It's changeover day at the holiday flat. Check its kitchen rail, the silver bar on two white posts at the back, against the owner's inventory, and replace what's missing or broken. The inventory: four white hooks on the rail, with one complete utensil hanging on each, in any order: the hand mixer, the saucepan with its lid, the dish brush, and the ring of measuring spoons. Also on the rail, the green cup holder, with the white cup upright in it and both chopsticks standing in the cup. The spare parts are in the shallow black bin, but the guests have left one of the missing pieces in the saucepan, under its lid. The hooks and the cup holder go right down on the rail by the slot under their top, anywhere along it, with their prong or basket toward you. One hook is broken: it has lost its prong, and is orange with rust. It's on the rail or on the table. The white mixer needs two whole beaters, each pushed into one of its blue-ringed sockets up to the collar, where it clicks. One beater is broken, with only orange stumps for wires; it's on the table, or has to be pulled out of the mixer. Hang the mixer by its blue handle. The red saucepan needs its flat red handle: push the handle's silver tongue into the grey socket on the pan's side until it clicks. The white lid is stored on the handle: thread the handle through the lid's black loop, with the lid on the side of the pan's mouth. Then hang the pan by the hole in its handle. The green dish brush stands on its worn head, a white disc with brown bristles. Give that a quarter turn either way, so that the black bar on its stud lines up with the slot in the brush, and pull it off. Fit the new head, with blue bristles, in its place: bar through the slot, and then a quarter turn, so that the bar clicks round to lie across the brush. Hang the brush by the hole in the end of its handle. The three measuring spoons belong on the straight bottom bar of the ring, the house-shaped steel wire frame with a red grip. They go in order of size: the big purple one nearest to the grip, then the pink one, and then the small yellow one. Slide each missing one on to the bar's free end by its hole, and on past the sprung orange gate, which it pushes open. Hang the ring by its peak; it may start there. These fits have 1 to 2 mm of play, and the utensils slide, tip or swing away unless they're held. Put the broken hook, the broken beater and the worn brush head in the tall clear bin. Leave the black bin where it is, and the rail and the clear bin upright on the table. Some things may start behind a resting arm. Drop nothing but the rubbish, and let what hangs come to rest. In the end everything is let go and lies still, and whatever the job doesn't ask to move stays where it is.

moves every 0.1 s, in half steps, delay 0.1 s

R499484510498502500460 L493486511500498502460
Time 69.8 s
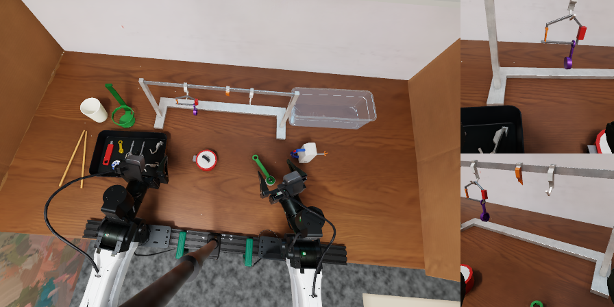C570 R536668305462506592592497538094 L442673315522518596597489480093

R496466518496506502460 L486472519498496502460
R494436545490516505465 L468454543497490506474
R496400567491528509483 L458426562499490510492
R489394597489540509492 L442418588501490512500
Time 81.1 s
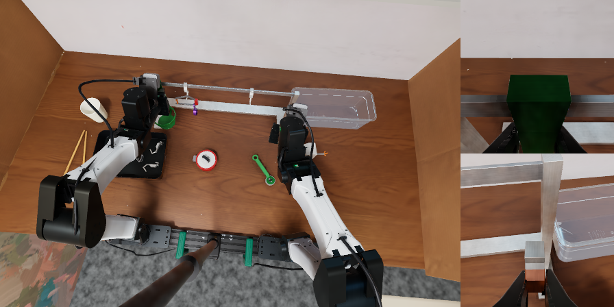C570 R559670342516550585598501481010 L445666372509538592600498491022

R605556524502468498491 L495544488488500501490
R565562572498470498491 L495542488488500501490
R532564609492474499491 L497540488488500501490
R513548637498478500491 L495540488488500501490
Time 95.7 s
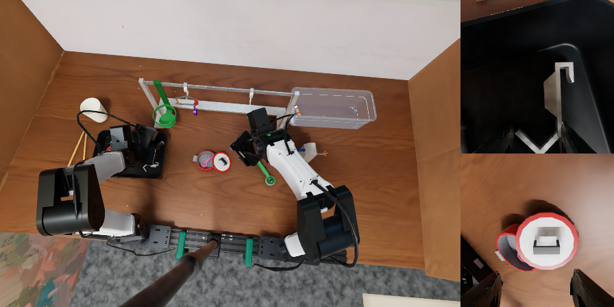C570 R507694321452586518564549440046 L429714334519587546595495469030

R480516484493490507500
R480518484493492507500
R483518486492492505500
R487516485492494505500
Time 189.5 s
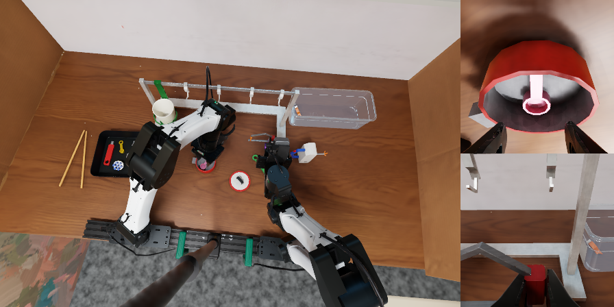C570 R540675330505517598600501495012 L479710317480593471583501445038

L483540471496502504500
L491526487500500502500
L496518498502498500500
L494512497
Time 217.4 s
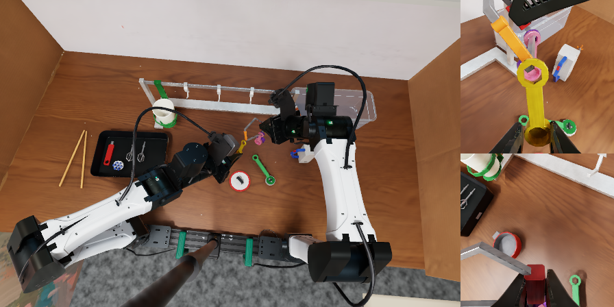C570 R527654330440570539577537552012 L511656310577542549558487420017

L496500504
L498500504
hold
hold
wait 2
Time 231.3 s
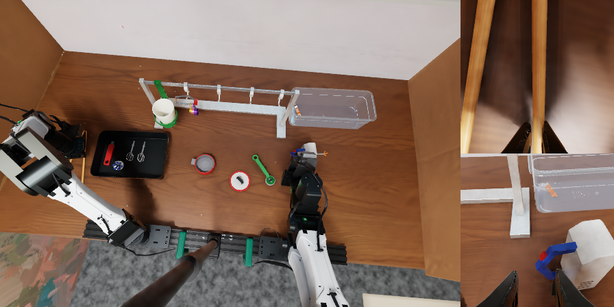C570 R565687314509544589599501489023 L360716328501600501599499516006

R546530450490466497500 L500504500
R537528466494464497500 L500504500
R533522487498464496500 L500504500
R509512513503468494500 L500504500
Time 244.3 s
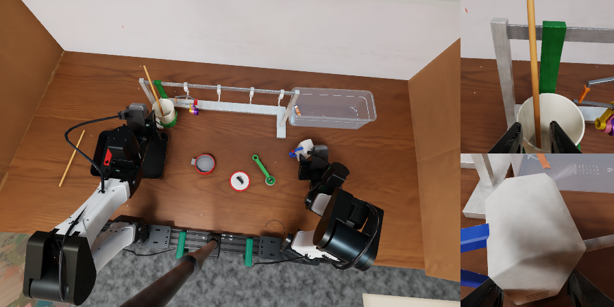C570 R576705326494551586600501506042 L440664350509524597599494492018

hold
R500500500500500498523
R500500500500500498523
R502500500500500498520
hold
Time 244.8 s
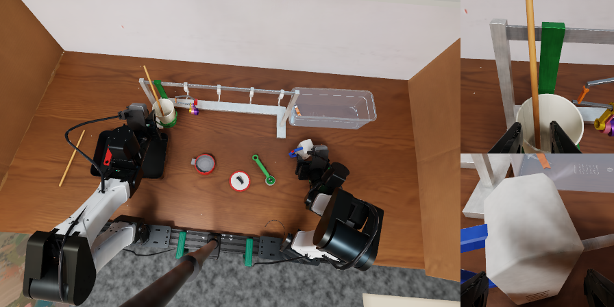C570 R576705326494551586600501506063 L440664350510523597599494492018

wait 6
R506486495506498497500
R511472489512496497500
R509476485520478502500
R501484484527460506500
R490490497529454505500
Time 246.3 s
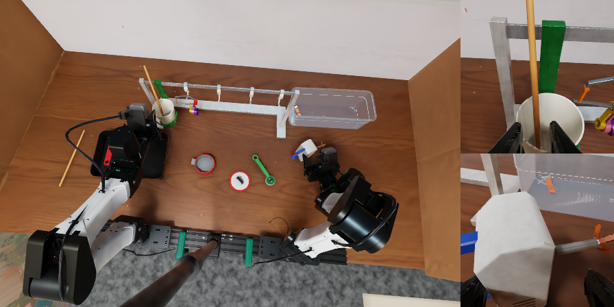C570 R580702328478535591597498525064 L440664350509524597599494492018

R461520508499490508500
R470516501497494506500
R480512496497498506500
R487506493497500506500
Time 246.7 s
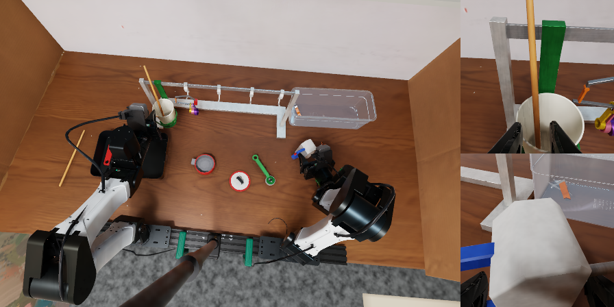C570 R577704330473534590596498529064 L440664350509524597599494492018

R489506493497500506500
R489506493
R489506493
R491506493
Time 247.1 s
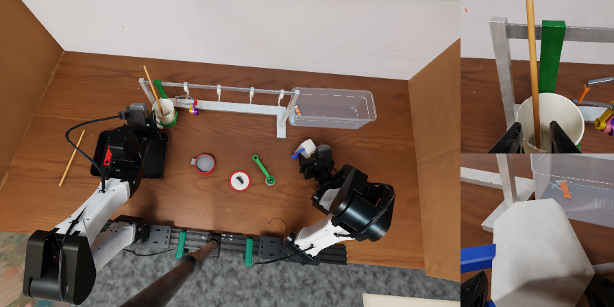C570 R576704330473534590596500529064 L440664350509524597599494492018

R491506493
R494504497
R496502498
hold
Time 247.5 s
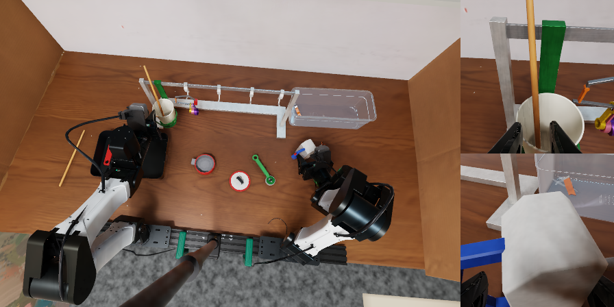C570 R575705330473535590596501529064 L440664350509524597599494492018

hold
R500500500500496500500
R502500500500494500500
R502498500502490498500
R504494504504488498500
R507492505506486497500
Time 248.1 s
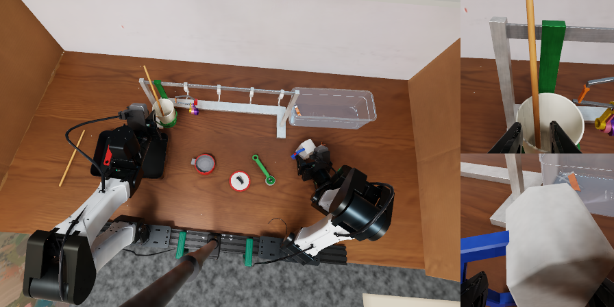C570 R574706329470536588595503531064 L440664350509524597599494492018

R509490505506484497500
R509490505506484495500
R509486507507484493500
R509484507507484493500
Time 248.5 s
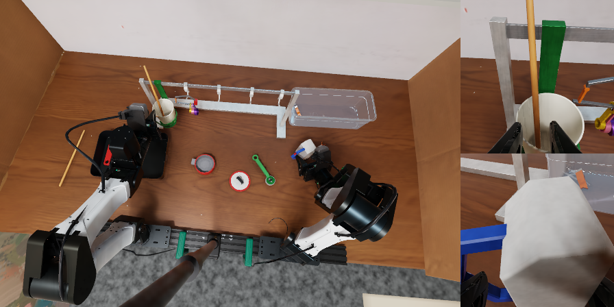C570 R574707329464537586593505537064 L440664350509524597599494492018

R511484507510484495500
R513482509509486493500
R511484507510486495500
R509486505508488495500
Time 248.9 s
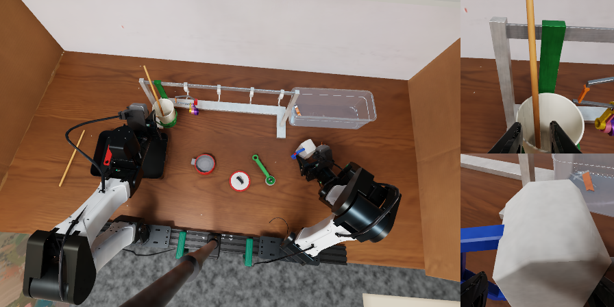C570 R575706329459536584590505542064 L440664350509524597599494492018

R509486505508490495500
R509486507508492495500
R511486507508494495500
R511488505508496497500
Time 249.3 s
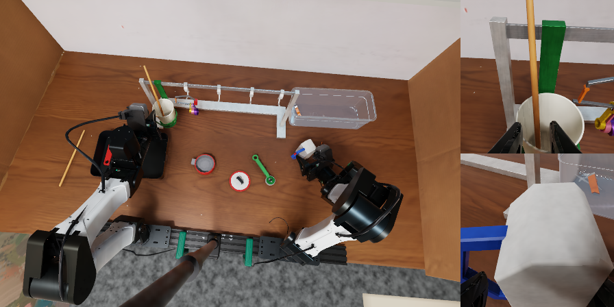C570 R574706329456536582589503546064 L440664350509524597599494492018

R511488505506498497500
R506492503
R504494504
R502496502
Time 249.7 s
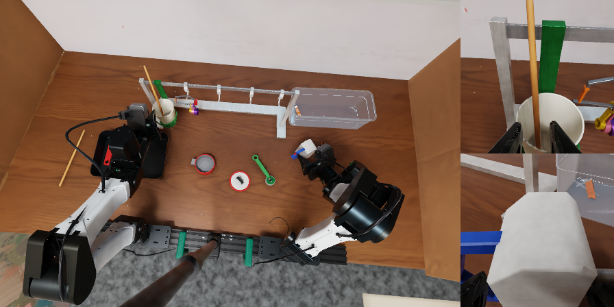C570 R576705330456534583588501547064 L440664350509524597599494492018

hold
hold
hold
R502500500500500500460
R502498500500500500460
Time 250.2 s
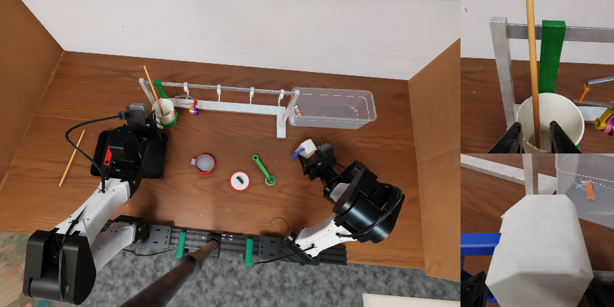C570 R576705330456534583588501547043 L440664350509524597599494492018

R502498500500500500460
R500500500500500500461
R500500500500500500460
R500500500500500500460
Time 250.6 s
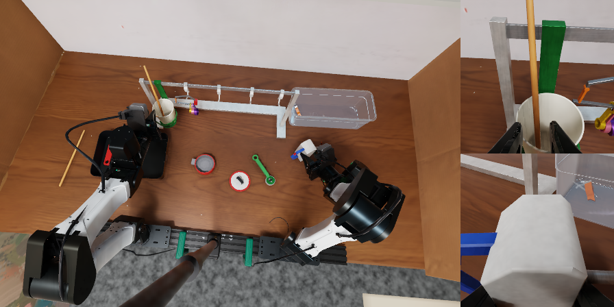C570 R576705330456534583588501547041 L440664350509524597599494492018

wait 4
R494466503504500498490 L524490518492510503520
R490434505505498493490 L549480536484520505520
R448418499516488480490 L597458549473540511510
R409412496527480469490 L634440554469558513500
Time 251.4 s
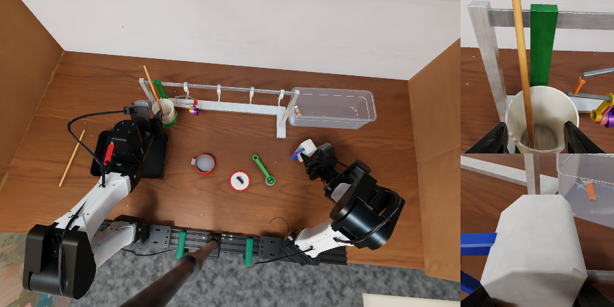C570 R575698330456535583588499547041 L446666353515538591599495486038

R361426491534470459490 L658428534465572513500
R342438491538468452490 L666426511463578511500
R345438498543468448490 L664418475461580508500
R354438502545472446490 L660414453462580504500
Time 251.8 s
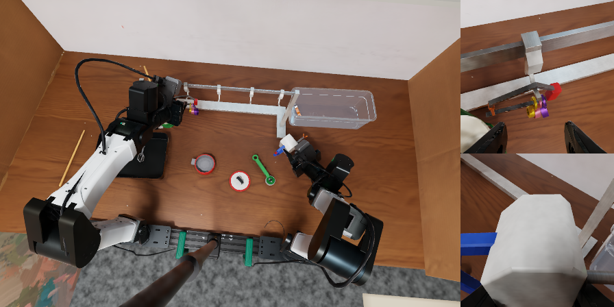C570 R548685329445529578572468562041 L471659355540566563588492453038

R361428513549476443490 L645410422462578498500
R366416523555478441490 L631410399459576494500
R374418526553482441490 L611420393463568491500
R380412531557484442490 L597428399469560489500
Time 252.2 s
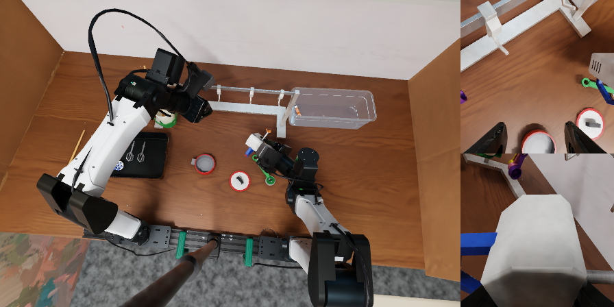C570 R517675329434530569539435565041 L493647336555582517563473428038

R412424530550490453490 L576466431483542488500
R440440530543496464490 L561498464495526488500
R476456526530504477490 L535506485497514492500
R494470523519506486490 L515512489494508497500
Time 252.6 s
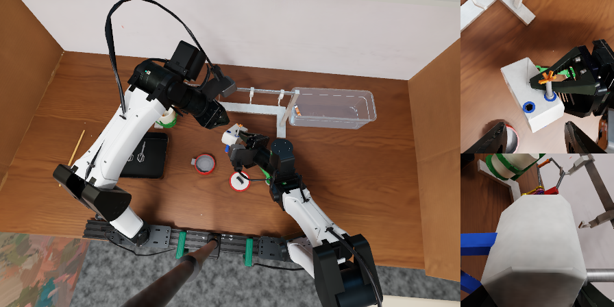C570 R506668331433529568522420556041 L501644330560580508552468421038

R502478518513508493490 L505512493494504497500
R499476516512506497490 L503510494496504498500
R497474514510506499490 L503508492496504498500
R497474512510504501490 L501506492496504498500
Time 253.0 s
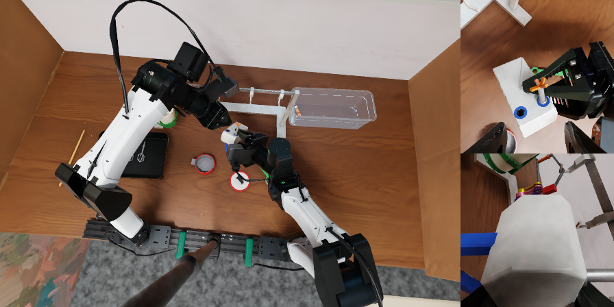C570 R507669332436531570521419555041 L502645330560580507552468421038

R497474510508504501490 L501506494496504498500
R499482508506502501490 L502504496
R498488504 L500504498
R500494502 L500504498
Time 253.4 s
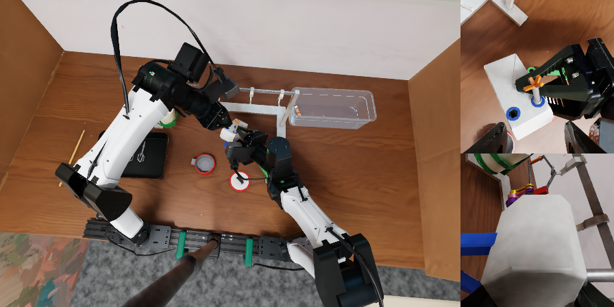C570 R506666333436528572521417552041 L502645329561579505550466420038

L498504500
hold
hold
hold
hold
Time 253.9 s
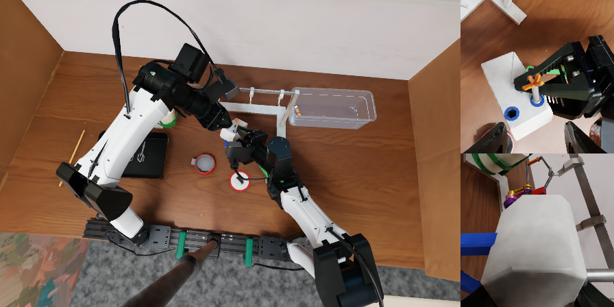C570 R506666333436528572522417551041 L502645329561579504550466420038

hold
L510514499
L520526500
L528536499
L532536497500500500500
L526532500
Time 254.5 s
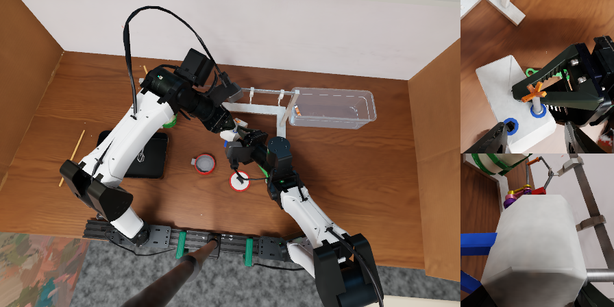C570 R506666333436528572522417551041 L506651329561579503548466419038

L520526502
L518522504
L516520504
L510514503
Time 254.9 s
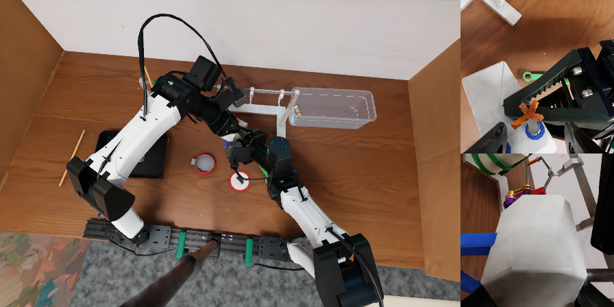C570 R507666333437528572522417551041 L509654329562579503548465419038

L506510503
L504510502
R498498496 L504508502
R498498496 L504508500
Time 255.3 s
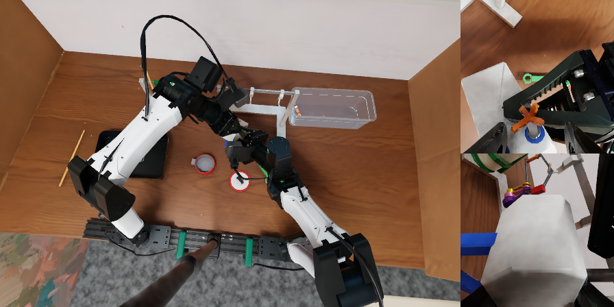C570 R507666334437528573522417551041 L509655329562578503548465420038

R498498496 L504508500
R496498496 L504508500
R496498496 L502506498
R494496497 L502506498
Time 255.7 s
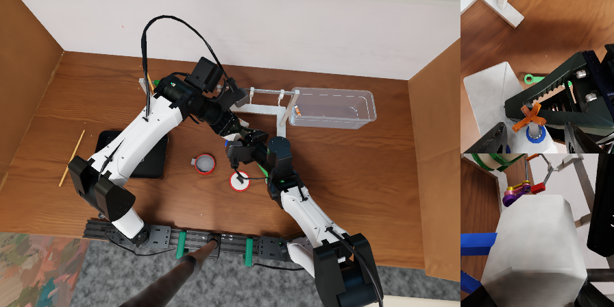C570 R507666334438529573522417551041 L510655329561579504550466420038

R494496497 L502506498
R494496497 L502504498
R494494497 L502504498
R494494497 L502502498
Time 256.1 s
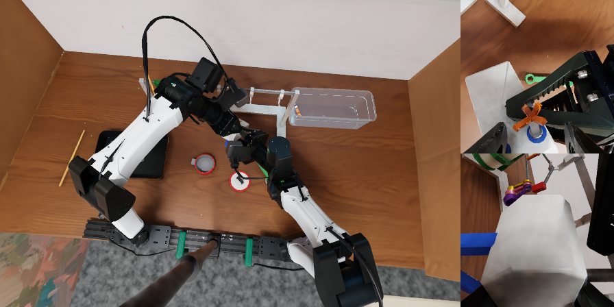C570 R507667334438529573522417552041 L510655329561579504550466420038

R494494497 L502504498
R496494496
R496494496 L502502498
R494494497 L502502498
R496494496 L502502498
R496496496 L502502498
R496496496
R496496496 L502502498500502500463
R496496496 L502502498500502500463
L500500500500502500488
hold
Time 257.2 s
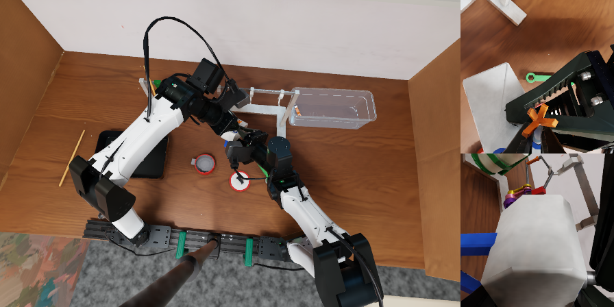C570 R507666333436528572522417552041 L510656329560580504550467420005

hold
L502498498
L502498500
hold
hold
L502496500
L502496500
L502496500
L502496500
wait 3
